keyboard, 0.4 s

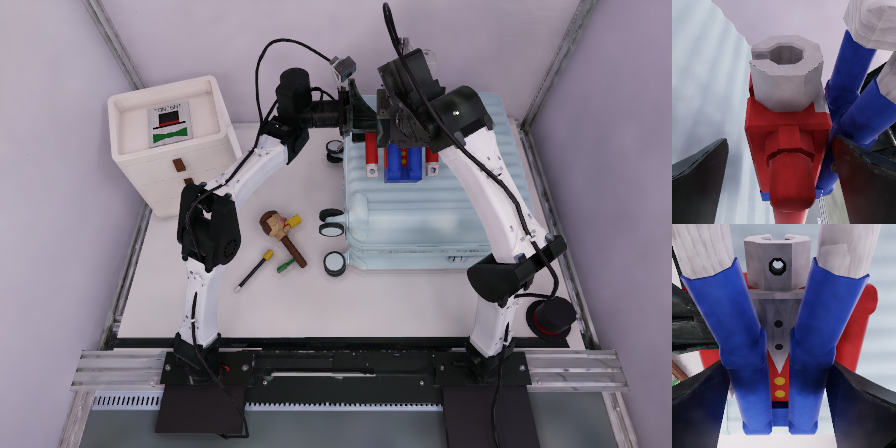R 110 592 561, 0 65 76, 100 0 0, 67. L 72 629 613, 100 -1 0, -1 -85 -52, 76. Camera 971, -3 85 52, 100 4 0

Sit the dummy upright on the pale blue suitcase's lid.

R> x40
